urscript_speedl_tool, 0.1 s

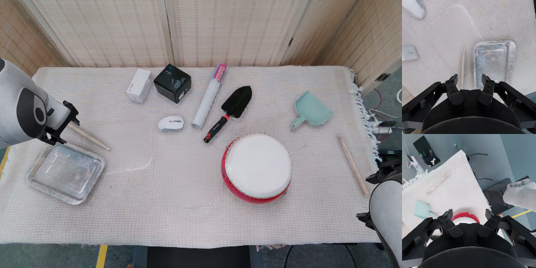R 373 563 68, 0 100 0, -46 0 -89, 85. L -444 717 304, -2 100 0, -43 -1 -90, 62. Camera 869, -1 93 38, 100 1 0

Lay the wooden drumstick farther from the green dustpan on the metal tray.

speedl(in_tool([0.005, 0.002, -0.001, 0.00, 0.00, 0.00]), a=5) # right
rq_move(0) # right
speedl(in_tool([-0.052, -0.027, 0.055, 0.02, 0.02, 0.13]), a=5) # left
rq_move(69) # left
